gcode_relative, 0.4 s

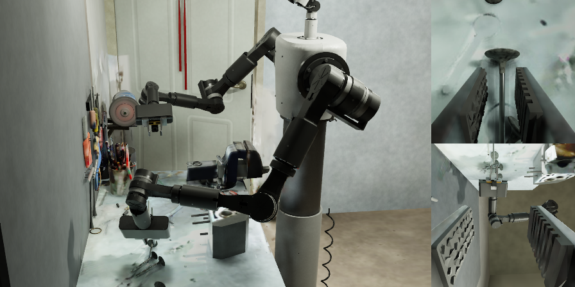R 557 -96 279, -4 92 -40, -100 -3 2, 38. L 580 322 52, -9 -60 -79, -99 14 1, 20. Camera 521 1776 909, -10 -93 -34, -99 10 0

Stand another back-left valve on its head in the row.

T1 G91 G1 X0.0 Y0.0 Z0.0 A0.0 B0.0 C0.0 S38.2
T2 G91 G1 X0.4 Y-7.1 Z-16.9 A0.3 B0.3 C-0.3 S20.0
